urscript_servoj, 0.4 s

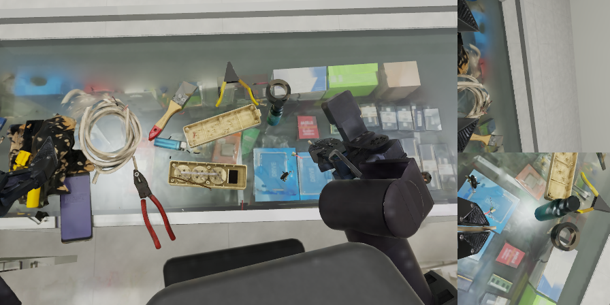R joints 12 -11 19 -135 62 89 69, 320 -203 61, 37 17 -92, 40 -91 -1, 6. L joints 19 8 28 -154 -15 68 -55, 383 333 236, 80 -21 -56, -27 -96 -3, 103. Camera 155 13 867, 22 -3 -97, -14 -99 0
servoj([0.2024, -0.1968, 0.3268, -2.3504, 1.0797, 1.5610, 1.2036]) # right
rq_move(239) # right
servoj([0.3256, 0.1441, 0.4894, -2.6809, -0.2671, 1.1942, -0.9655]) # left
rq_move(0) # left

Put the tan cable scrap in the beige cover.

servoj([0.0848, -0.3045, 0.5096, -2.2924, 1.1950, 1.4811, 1.4299]) # right
rq_move(255) # right
